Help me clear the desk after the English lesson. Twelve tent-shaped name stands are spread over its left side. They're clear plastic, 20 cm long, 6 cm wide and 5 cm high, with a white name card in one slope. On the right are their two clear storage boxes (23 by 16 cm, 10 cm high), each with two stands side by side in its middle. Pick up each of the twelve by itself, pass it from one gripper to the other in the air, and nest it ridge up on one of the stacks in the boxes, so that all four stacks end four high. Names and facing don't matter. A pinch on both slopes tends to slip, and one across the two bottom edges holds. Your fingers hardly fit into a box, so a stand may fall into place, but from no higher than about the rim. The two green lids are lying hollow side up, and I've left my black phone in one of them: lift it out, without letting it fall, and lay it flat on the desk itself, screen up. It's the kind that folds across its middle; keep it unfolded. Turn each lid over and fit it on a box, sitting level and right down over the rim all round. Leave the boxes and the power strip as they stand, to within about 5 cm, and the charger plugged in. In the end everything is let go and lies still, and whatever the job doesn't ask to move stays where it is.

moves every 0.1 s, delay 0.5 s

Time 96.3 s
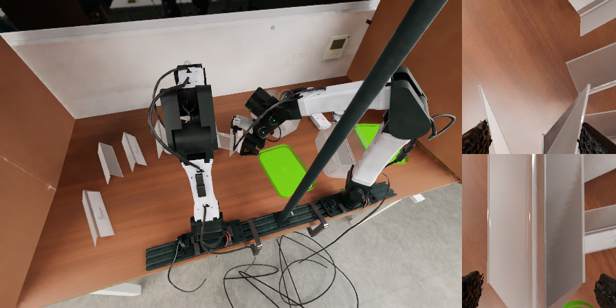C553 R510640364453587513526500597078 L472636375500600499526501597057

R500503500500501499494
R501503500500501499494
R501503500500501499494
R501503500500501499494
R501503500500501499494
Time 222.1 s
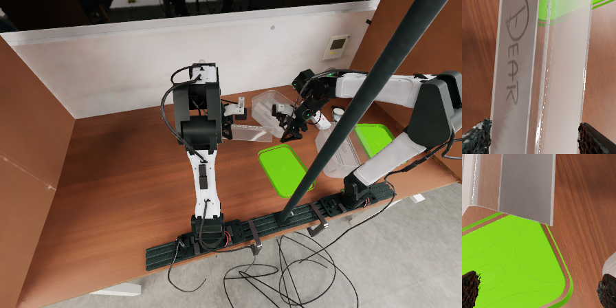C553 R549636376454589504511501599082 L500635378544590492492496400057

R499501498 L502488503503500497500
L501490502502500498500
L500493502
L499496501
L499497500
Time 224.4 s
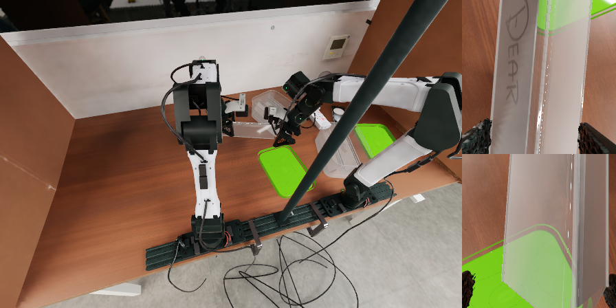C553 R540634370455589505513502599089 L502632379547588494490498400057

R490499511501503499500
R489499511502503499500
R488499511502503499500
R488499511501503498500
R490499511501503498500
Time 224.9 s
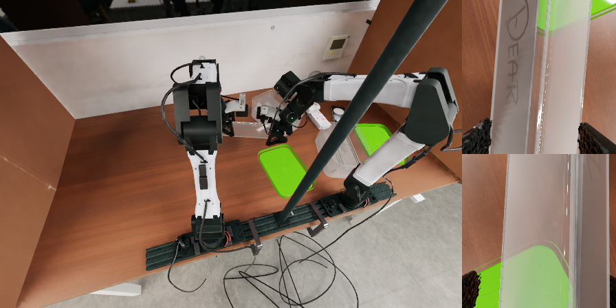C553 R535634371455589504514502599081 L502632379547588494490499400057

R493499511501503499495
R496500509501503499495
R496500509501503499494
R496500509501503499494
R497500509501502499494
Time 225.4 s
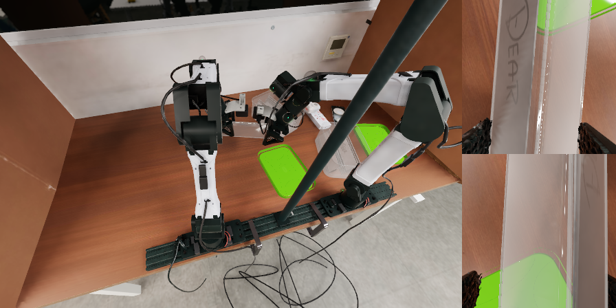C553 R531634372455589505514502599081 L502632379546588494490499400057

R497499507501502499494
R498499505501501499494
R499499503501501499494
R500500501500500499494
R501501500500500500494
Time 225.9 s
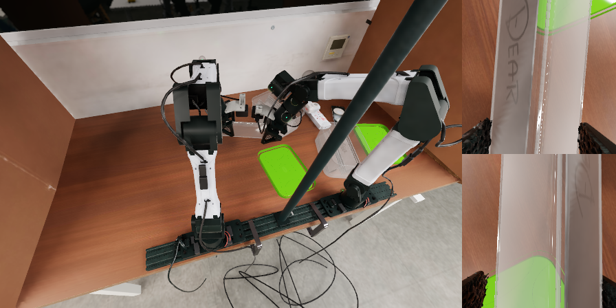C553 R531635373455589506515502599071 L502632379546588494490499400057

R501500501500500500494
R501500501500500500494
R501500501500500500494
R501500501500500500495
R501500500500500500507
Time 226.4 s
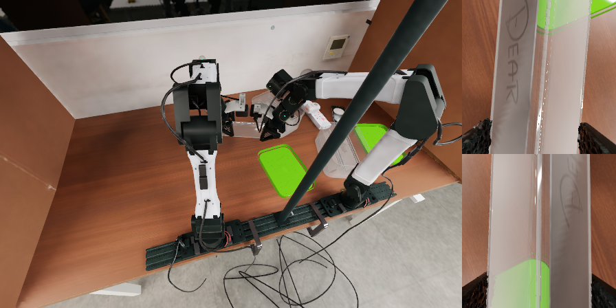C553 R530634374456589507516501599061 L502632379546589494490499400057

hold
hold
hold
hold
L501500499500500499519
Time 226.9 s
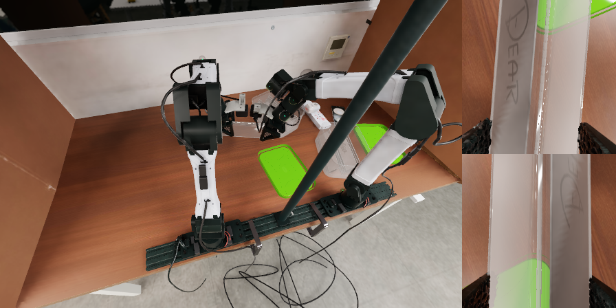C553 R530634374456589507516501599058 L502632379546589494490499400057

L501500499500500499519
L501501499500500500510
L500502499
L500503499
L499503499
R509500498 L499503499
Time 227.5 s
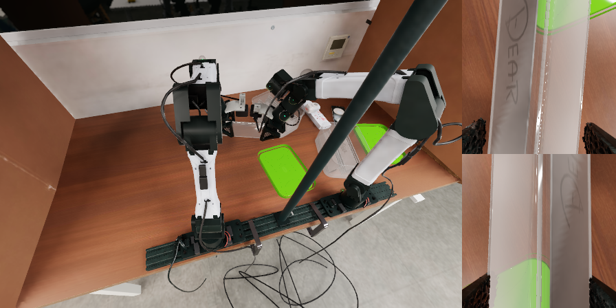C553 R530634374456589507516500599058 L502632379546589495490499400071

R518500497 L498503499
R532501494 L497503499
R542499491500500500500 L496503499
R540496490 L495503500
R539497489500503502500 L494503500
R540500488500508502500 L492503501
R538501487499510502500 L492503501
R535501487500514502500 L490503501
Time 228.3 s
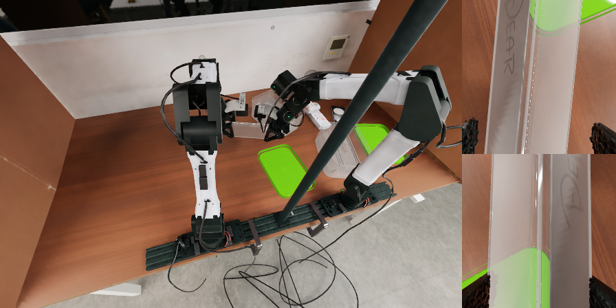C553 R536635374458590507518500598058 L502631379546588495490500400076

R534503488499519502500 L489503501
R535505488499523501500 L487503502
R536505491499526501500 L486503504
R537506492499527500500 L485503505
R537507492499528500500 L485503507
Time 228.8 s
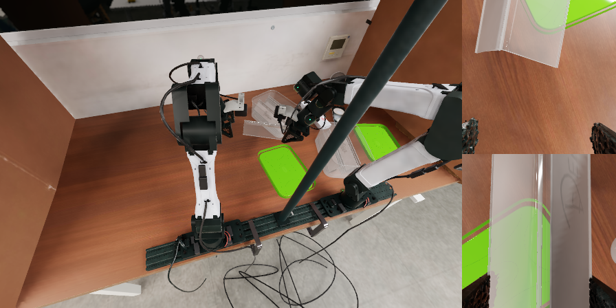C553 R552634371458590513527499596058 L501631379547588495490500401076

R537507492499528500500 L483504507
R537508492498529500500 L482505507
R537508492499529500500 L481506508
R537508492499528500500 L481507508
R537508492499528500500 L480506508
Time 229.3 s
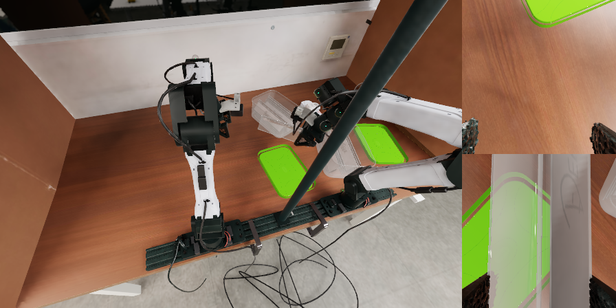C553 R564634367461588526553498585059 L497630379547588495490500400076

R537508493499528500500 L480506507
R537509492499528499500 L479506507
R537509492499528499500 L479506507
R537509492499528499500 L479506507
R537509492499528500500 L479506507
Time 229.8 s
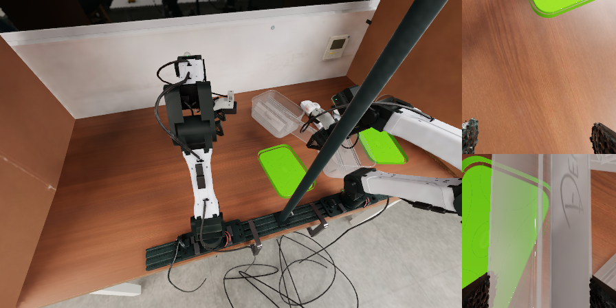C553 R576634364470587538578500562059 L492629380547588496491500400076

R535509491499526500500 L480507507
R531509492500523500500 L481508507
R526509492499518499500 L483508506
R517508494499512499500 L487509505
R515508494499509499500 L488509504
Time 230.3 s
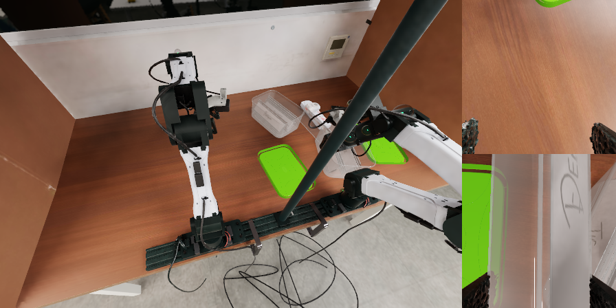C553 R590635361484587547595500532059 L486627381548588496491501400076

R514508494499509499500 L488509504
R514509494498509499500 L488509504
R511508494498507499500 L488510504
R511508494498507500500 L489510504
R511508494499507500500 L489510504
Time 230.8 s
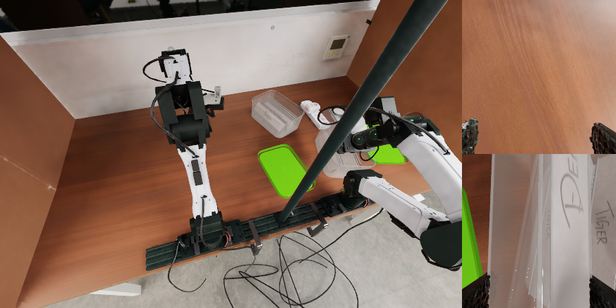C553 R599635360496586551600501507059 L482626382547588497490501400076

R510508494499506500500 L489510504
R506508494498503499500 L490510503
R503508496 L491510503
R501508496 L492510503
R501508496 L492510503
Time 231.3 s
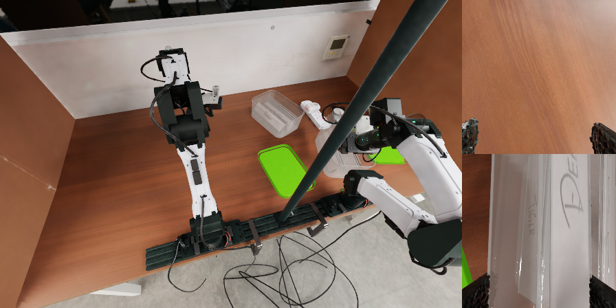C553 R604635359502586551600500495059 L480626382547588497490502401076

R501508496 L492511503
R501508496 L494509502
R501505497 L496505501
R500502499 L498501501
hold
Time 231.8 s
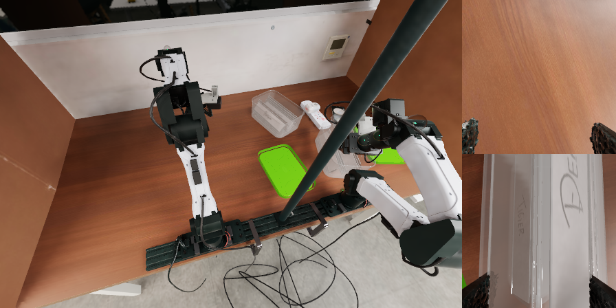C553 R606636359505586551600500491059 L479626382547588497490502401076

hold
hold
hold
hold
hold
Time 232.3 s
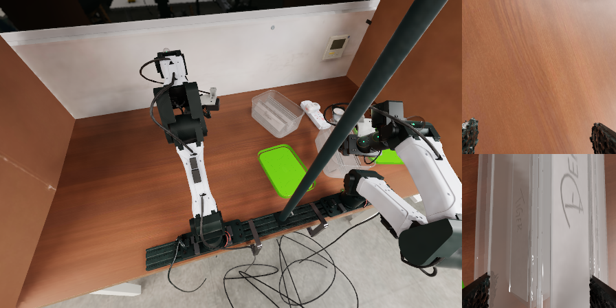C553 R606637358505587550600499491059 L477628383546588495490499401076

hold
R500503500497500501500
R500506500494499501500
R499510501490498501500
R499512501487498501500
R499512502486498501500
R499511504486497501500
R500507506489497500500
R500503508493497500500
R500500511
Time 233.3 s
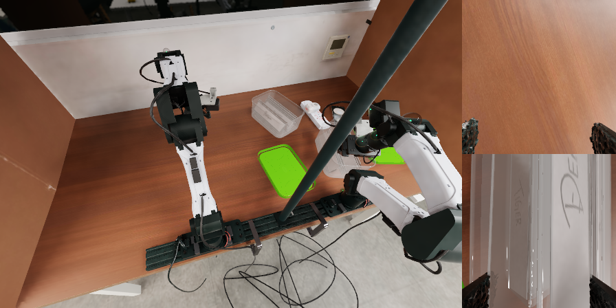C553 R606640357504590543600499491059 L477628383546588495490499401076

R501500513503498499500
R500499511503498500514
R500499507501498500513
R500499504500499500508
R500499504
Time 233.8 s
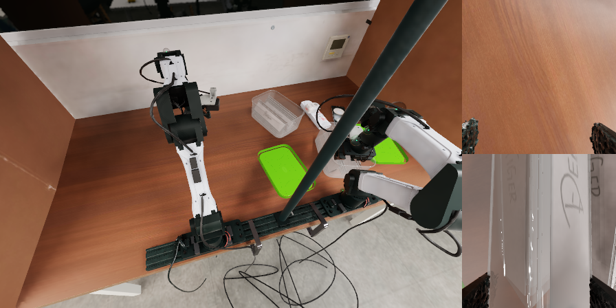C553 R606647356502598522600500493059 L477628383546588495490499401076

R500498504
R500498504
R500495504 L503499498504499500495
R500492503 L505498496507498501495
R500486503 L511494489512496502494
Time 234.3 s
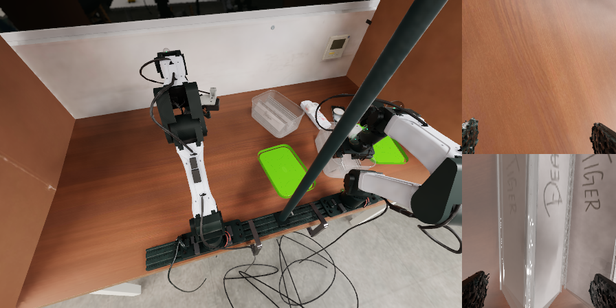C553 R606648358502597523600500493071 L477628383546588495490499401076

R500480504 L516485485518495502494
R500474504 L520478481522494503494
R500470504 L523479480523493502494
R498466504503499499495 L524484479522493501494
R495464505504500499495 L527488478521493501494
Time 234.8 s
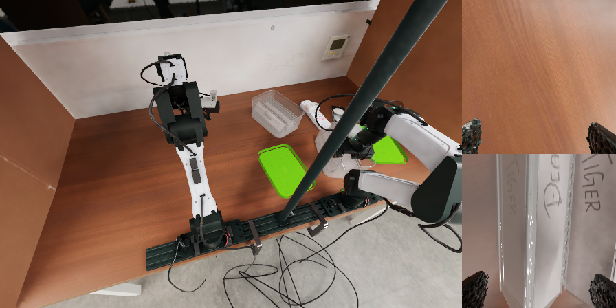C553 R606647358502597523600500493071 L477631383546589498490502401071

R490465506506502499494 L527490478520494500500
R487466507508504499494 L526491478520493500500
R484469507509507499494 L523493479520493501500
R483470507510510498494 L522495479519493501500
R483470507510512498494 L520496479519492502500
